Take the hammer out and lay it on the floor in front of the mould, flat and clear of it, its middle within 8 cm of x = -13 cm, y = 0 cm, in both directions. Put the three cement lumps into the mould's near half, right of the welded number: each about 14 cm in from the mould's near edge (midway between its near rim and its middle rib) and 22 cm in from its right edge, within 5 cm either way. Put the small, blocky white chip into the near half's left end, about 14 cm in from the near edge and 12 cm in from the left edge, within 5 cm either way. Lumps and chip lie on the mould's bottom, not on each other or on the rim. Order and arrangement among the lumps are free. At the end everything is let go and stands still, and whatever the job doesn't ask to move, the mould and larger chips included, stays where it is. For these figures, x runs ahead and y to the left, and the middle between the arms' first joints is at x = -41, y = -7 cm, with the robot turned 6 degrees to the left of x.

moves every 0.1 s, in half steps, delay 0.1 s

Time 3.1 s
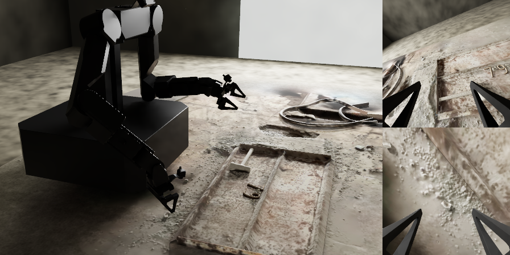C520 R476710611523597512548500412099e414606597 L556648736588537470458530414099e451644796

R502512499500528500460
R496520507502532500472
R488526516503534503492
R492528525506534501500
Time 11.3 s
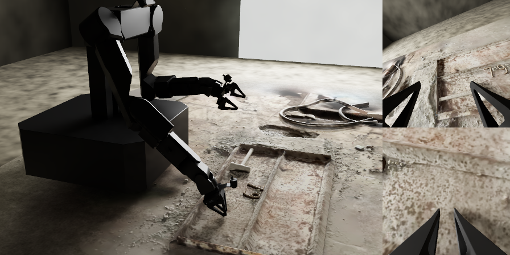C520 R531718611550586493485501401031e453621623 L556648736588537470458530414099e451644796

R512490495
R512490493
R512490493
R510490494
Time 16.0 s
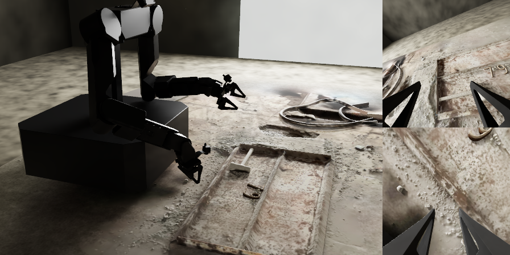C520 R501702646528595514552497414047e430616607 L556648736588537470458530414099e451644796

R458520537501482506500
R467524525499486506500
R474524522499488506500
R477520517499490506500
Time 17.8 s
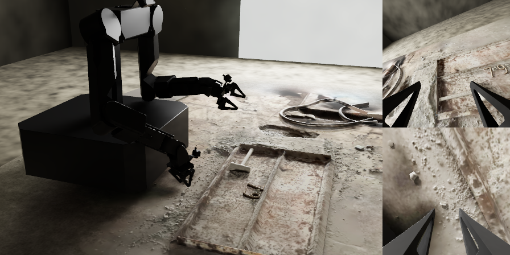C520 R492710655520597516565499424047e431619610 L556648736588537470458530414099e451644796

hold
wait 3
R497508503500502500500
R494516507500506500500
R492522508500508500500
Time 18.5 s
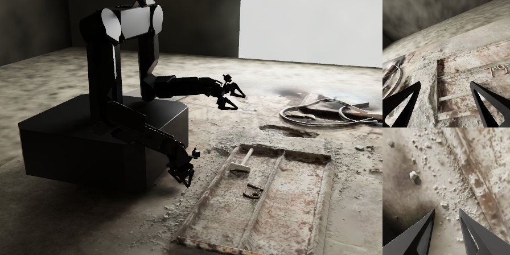C520 R492712655520597516564499423047e431620610 L556648736588537470458530414099e451644796

R492524506500508500500
R498522500500508502500
R500520498500508502500
R503514497500508500500
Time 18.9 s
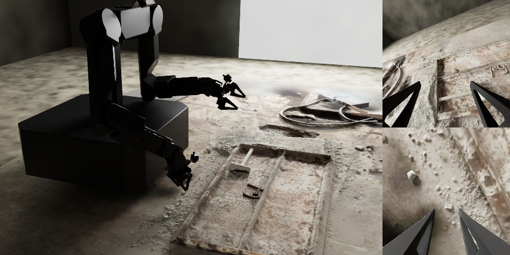C520 R490716657520597515561500420047e430622613 L556648736588537470458530414099e451644796

R500512498
R501512496
R505512495
R503510497
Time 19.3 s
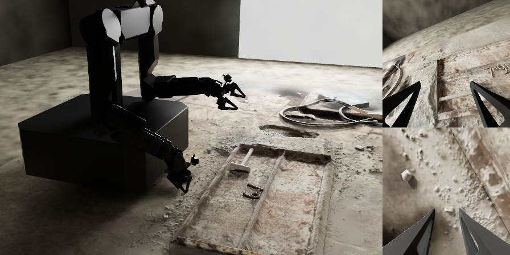C520 R490719657521597515559500419047e431624614 L556648736588537470458530414099e451644796

R503508497
R503504497
R503502497
hold
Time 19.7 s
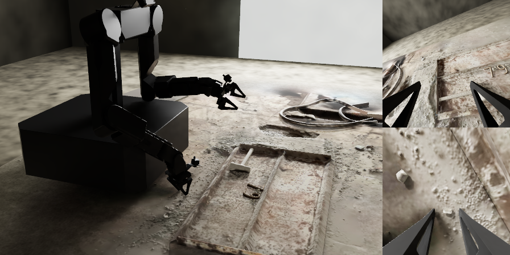C520 R490721657521597514558500419047e431624615 L556648736588537470458530414099e451644796

R503500497
hold
R504498499
R504498499
R504498499
R504498499
R504498499
R504498499500500500460
R504498499500500500460
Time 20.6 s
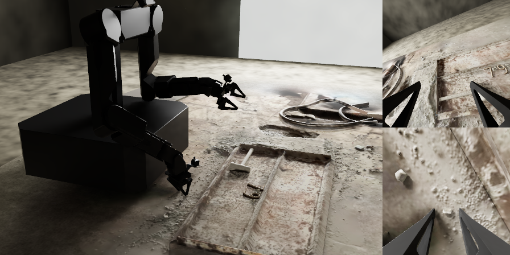C520 R490721657521597515558500419041e431624615 L556648736588537470458530414099e451644796

R505498497500500498466
R505498495500502498485
R503498495498502500485
R501498494498502500485
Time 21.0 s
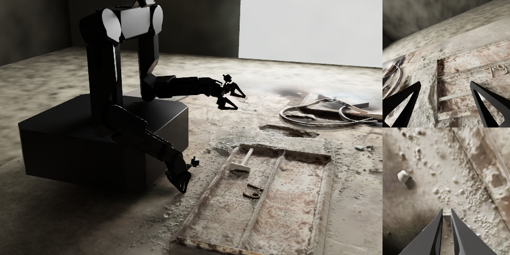C520 R490721657521597515559500419015e431624615 L556648736588537470458530414099e451644796

R503498497
R503498497
R501498496
R501498496
R501498496
R501498496
R501498496
hold
R501476496
R501454496
R515424489503510495490
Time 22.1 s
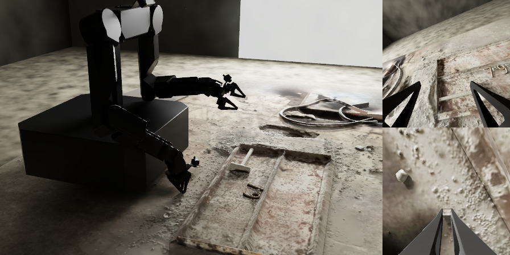C520 R490719657520597513558499419015e431624615 L556648736588537470458530414099e451644796

R529408474505522489490
R542422463505522487490
R547442460507520489490
R548458454504522491490
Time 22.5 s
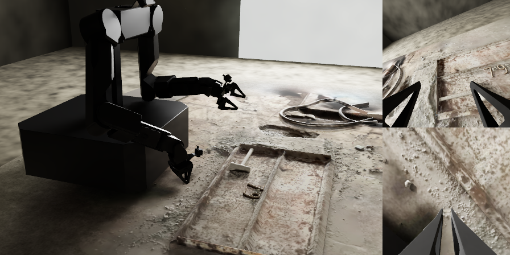C520 R495707652527596512547498412015e426620610 L556648736588537470458530414099e451644796

R556464439501524488490
R564470433501524488490
R564474433502522490490
R563484427500524490490
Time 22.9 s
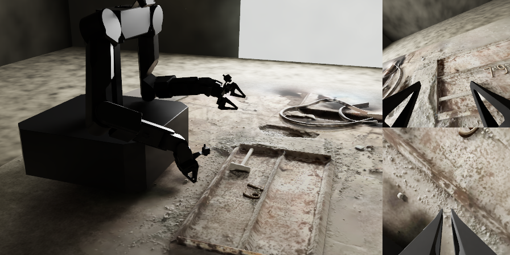C520 R503702644534594510534498406015e426619608 L556648736588537470458530414099e451644796

R563490429500526490490
R562494433502526492490
R564496439502524490490
R567498436503524488490
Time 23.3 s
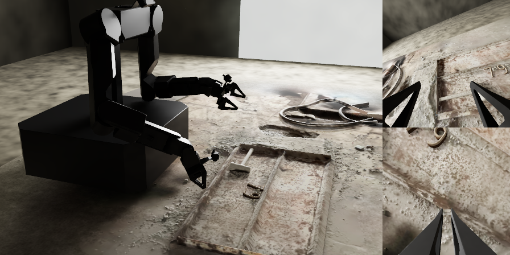C520 R512702631540592505518497402015e429618609 L556648736588537470458530414099e451644796

R561502435502524490490
R557510434502526492490
R558514438502526492490
R555514443502524492490
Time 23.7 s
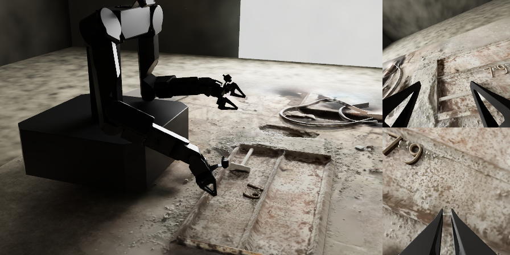C520 R522704620546589499503497400015e436619612 L556648736588537470458530414099e451644796

R547522450502522492490
R536526455501520494490
R525528463503518497490
R518512476502512499490
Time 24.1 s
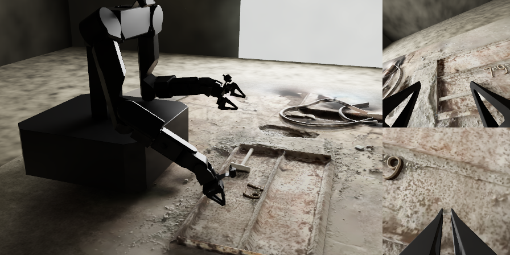C520 R530710613550586494490498400015e444621617 L556648736588537470458530414099e451644796

R515510479500508498490
R518508486
R515512489
R514506491
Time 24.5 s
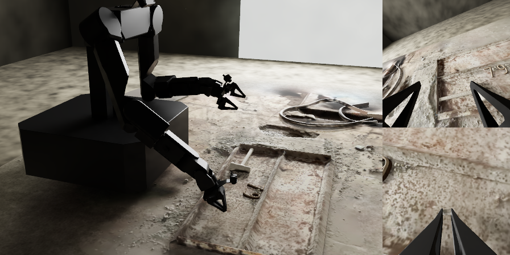C520 R530715611551586493487499401015e449621620 L556648736588537470458530414099e451644796

R513502489
R513502489
R514500495
R513498497
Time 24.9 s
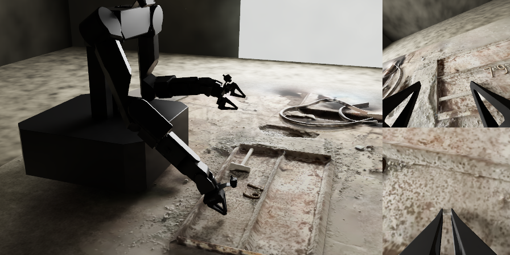C520 R530717610551586492485500401015e453621622 L556648736588537470458530414099e451644796

R515496496
R514496493
R514494495
R514492495
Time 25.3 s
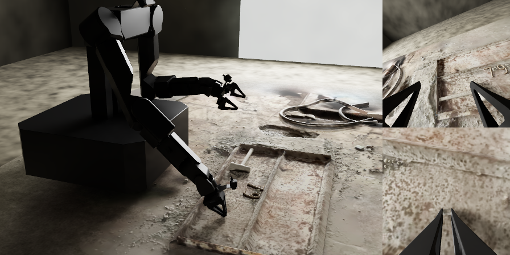C520 R530719610550586492485500401015e455621624 L556648736588537470458530414099e451644796

R515490496
R515488497
R515488499
R515490499
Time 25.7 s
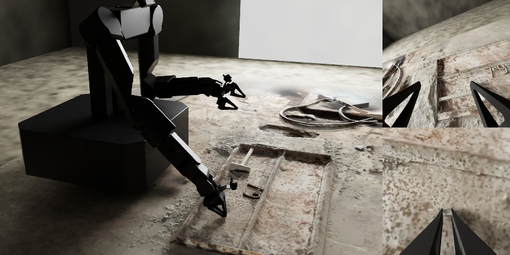C520 R530719609550586492485500401015e456620624 L556648736588537470458530414099e451644796

R511490498
R515488499
R515490499
R511492498
R515490499
R514490501500498498515
R515488499500498498515
R515490499500500498514
R515488499
R515490499
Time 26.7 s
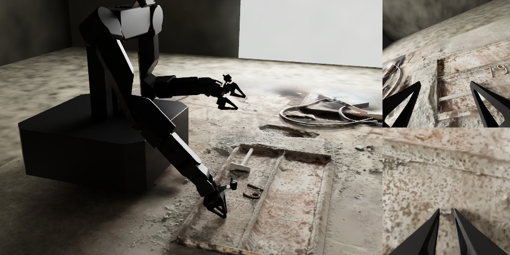C520 R530719609550586492485500401029e455620624 L556648736588537470458530414099e451644796

R516488502
R514488501
R514466501
R510444500500498500500
R491420502502494499530
R470408497503496503530
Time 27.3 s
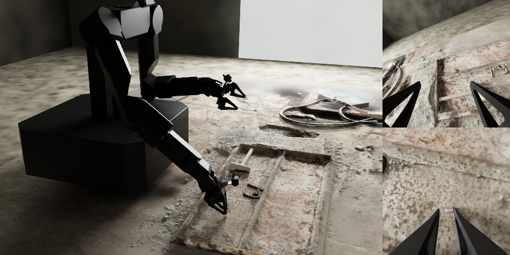C520 R530715610547588492486498401035e450620620 L556648736588537470458530414099e451644796

R455422506504494501519
R455442516504492499500
R448460518505492503500
R439470512505494505500
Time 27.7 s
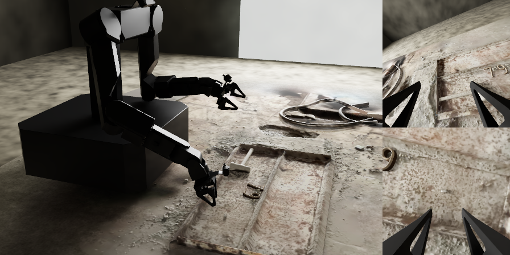C520 R519704610542591493488498401059e433618610 L556648736588537470458530414099e451644796

R434474500503496505500
R435478498501496504500
R431486504502496507500
R433490506504496507500
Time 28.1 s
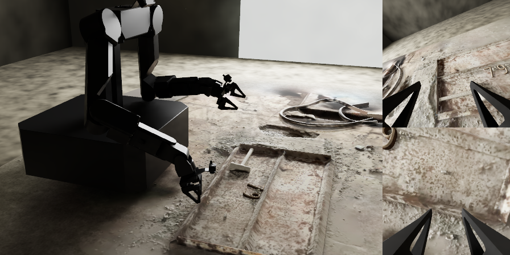C520 R504702610537593495491498400059e421616605 L556648736588537470458530414099e451644796

R434490500502496507500
R433496498502496507500
R435502498502496507500
R440504500501498506500
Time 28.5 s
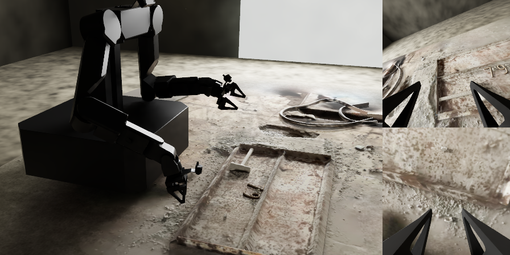C520 R490703610531595497494499400059e413613602 L556648736588537470458530414099e451644796

R465500500
R477504503503498503500
R482508500
R477512494501500502500
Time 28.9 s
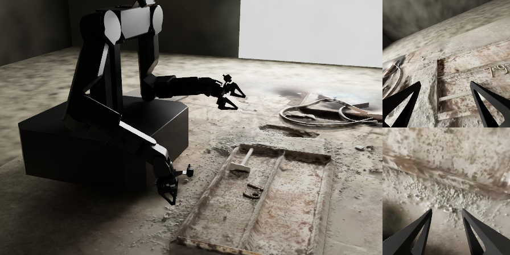C520 R483704611528596498495499400059e408612601 L556648736588537470458530414099e451644796

R472514495
R479512493501500504500
R483512492
R490512489
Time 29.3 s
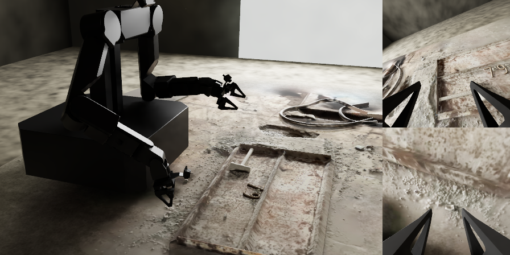C520 R480707612527596499496500400059e407612601 L556648736588537470458530414099e451644796

R492514492
R493516496
R493514496
R496510501
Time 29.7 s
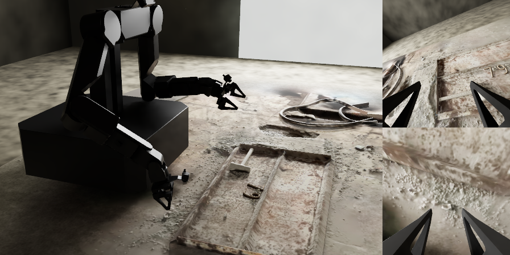C520 R478709610526596498495499400059e407612601 L556648736588537470458530414099e451644796

R499506504
R499504504
R499502504
R501502504
R501502504
R501502504
R501502504
R501502504
hold
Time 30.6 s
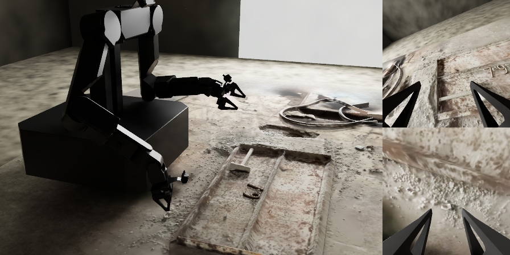C520 R478710610526597498495499400059e407612602 L556648736588537470458530414099e451644796

hold
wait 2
R496506501
R489514502
R485524503
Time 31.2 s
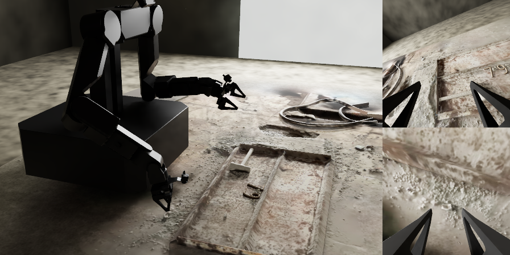C520 R478711610527596498495500400059e408613602 L556648736588537470458530414099e451644796

R482530506
R485532503
R490526500
R493520496
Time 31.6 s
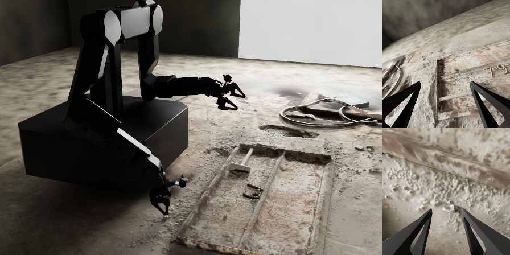C520 R476715611526596499495501400059e408615603 L556648736588537470458530414099e451644796

R497516495
R500514498
R500514498
R503510497
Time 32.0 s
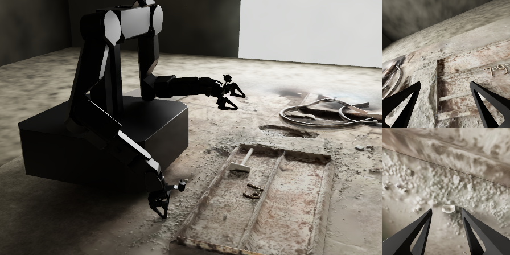C520 R475719611526597499495501400059e409616605 L556648736588537470458530414099e451644796

R504508493
R506502493
R508500494
R508500494
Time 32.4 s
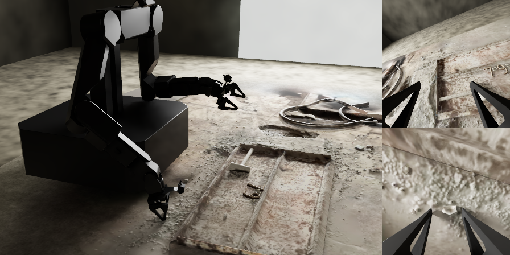C520 R474721611525597499495501400059e409617605 L556648736588537470458530414099e451644796

R508500494
R508500494
R508500494
R508500494
R508500494
R508500494
R508500494
R508500494496500499460
R508500494496500499460
R506500499500498500460
R505494497500498498473
